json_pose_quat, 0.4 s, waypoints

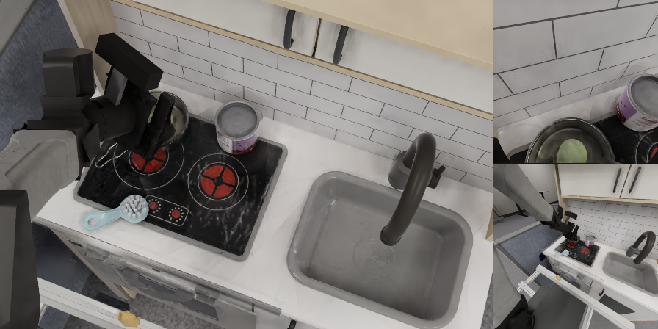R 448 84 37, 73 -31 -61, -36 -93 4, 54. Camera 109 -189 842, 37 14 -92, 35 -94 0
{"arm": {"position": [0.448, 0.084, 0.037], "rotation": [0.101, 0.884, -0.156, 0.430], "gripper": 0.054}}

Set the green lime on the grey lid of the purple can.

{"arm": {"position": [0.455, 0.088, 0.025], "rotation": [0.083, 0.879, -0.151, 0.444]}}
